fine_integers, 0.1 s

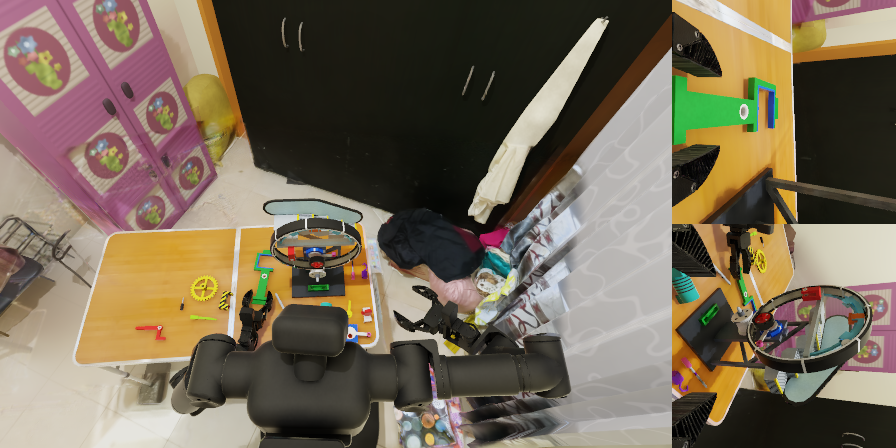R 301 -275 327, 61 75 -27, 78 -63 0, 105. L 418 262 31, 95 -6 -29, -6 -100 0, 67. Camera -142 -42 1521, 52 -1 -85, 2 -100 2
30101,-27477,32661,-19451,-9265,-14833,10520,41812,26163,3051,24964,-785,18460,6670

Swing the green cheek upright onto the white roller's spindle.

30072,-27480,32654,-19461,-9272,-14815,10481,44348,25982,2588,24932,-738,18536,6600
